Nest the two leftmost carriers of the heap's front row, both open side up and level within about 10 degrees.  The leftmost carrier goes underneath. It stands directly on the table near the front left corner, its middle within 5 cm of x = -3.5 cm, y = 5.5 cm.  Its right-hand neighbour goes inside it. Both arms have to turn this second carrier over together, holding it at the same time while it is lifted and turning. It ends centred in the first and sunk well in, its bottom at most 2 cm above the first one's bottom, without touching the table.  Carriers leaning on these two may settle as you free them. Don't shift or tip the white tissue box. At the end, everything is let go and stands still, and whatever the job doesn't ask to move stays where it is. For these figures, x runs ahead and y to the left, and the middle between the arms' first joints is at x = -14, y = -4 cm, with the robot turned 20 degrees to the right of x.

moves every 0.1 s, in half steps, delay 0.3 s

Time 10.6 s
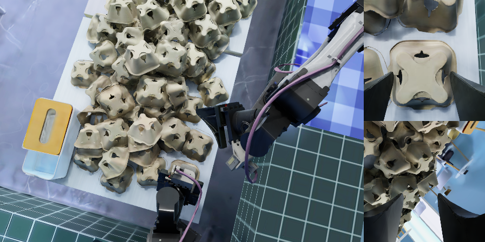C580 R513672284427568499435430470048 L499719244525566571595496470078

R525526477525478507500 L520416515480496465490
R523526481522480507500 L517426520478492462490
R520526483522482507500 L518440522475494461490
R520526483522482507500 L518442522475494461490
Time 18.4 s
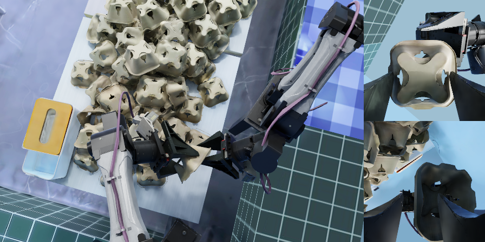C580 R510688259419552473492445417048 L504680256585551512540422548078

R499496498
hold
R499496498
R499496498
R499496498
R499496498
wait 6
R500494497498504501500
R499490496498506501500
R499488498498506501500
R500486500497506502500
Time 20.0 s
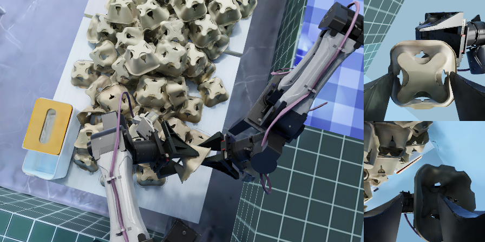C580 R510688258420553472492445417048 L504680256585551512540422548077

R503490500497504502460
R503492500497504500460
R503494500497504500471
R503492500496504501493
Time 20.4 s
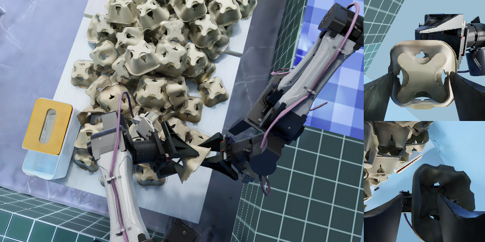C580 R509687258419553474491445417029 L504680256585551512540422548077

R503492500
R503494500
R503494500
R501494502 L500500500500500500514
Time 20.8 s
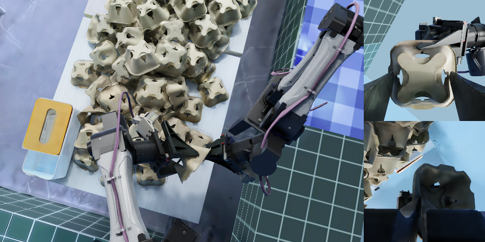C580 R509687258419553474491445417001 L504680256585551512540422548077

R503494500 L500500500500500500510
R503492500 L500500500500500500509
R503494500
R503492500
R501492502
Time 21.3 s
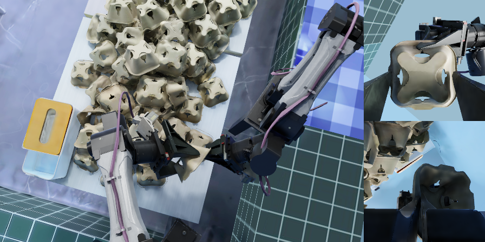C580 R509687258419553474491445417001 L504680256585551512540422548086

R527502496501498504499 L502500503502500503500
R551510493505494507499 L506500505506502505500
R569526490493494500499 L488500504506498518500
R572544498480500492499 L470498499505494531500
R551540506480506489499 L470498496502496530500
R531532502471510484499 L463494497503492532500
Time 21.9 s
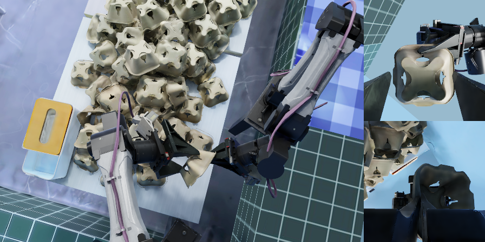C580 R517689254421552467498444417001 L503681257584553513541422548086

R520526493463514479499 L456496497502490533500
R516530481459514473499 L453496496498490536500
R516538471457512467499 L452496498499490537500
R512536465456512462499 L456498497498490536500
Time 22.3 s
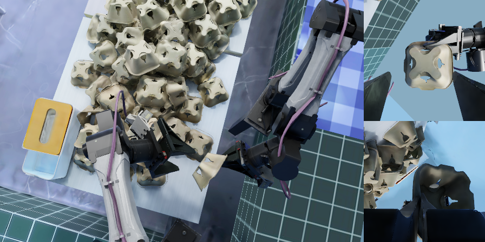C580 R521691252423552463493435425001 L499681257577562514548428550086

R508528460453512462499 L458498496496488535500
R500520456453514462499 L461500493496490535500
R493514456452514460499 L465502493494490536500
R487516458452516460499 L470504492493490535500
